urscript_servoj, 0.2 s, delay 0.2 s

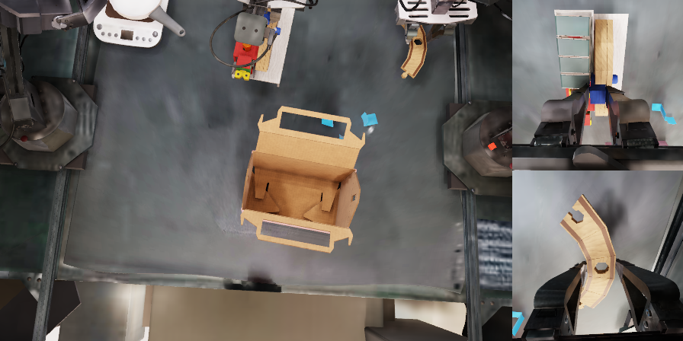R joints -56 -1 41 1 51 30, 233 -313 54, -1 -1 -100, 4 -100 1, 34. L joints 24 25 -20 1 83 121, 197 22 158, 1 -2 -100, -14 -99 2, 18. Camera -259 20 928, 20 0 -98, 6 -100 1
servoj([-0.9846, -0.0195, 0.7069, 0.0157, 0.8878, 0.5297]) # right
rq_move(129) # right
servoj([0.4174, 0.4358, -0.3514, 0.0103, 1.4543, 2.1061]) # left
rq_move(190) # left

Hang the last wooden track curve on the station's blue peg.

servoj([-0.9172, -0.1303, 0.7628, -0.0163, 0.7770, 0.4104]) # right
rq_move(255) # right
rq_move(255) # left
